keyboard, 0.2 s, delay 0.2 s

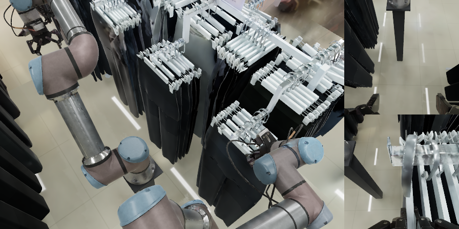R 307 946 432, -27 89 36, 79 0 62, 13. L -571 896 929, 26 91 -33, -78 0 -63, 88. Camera 2127, 0 84 55, 100 0 0

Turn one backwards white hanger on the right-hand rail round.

R> a1 w2 x13
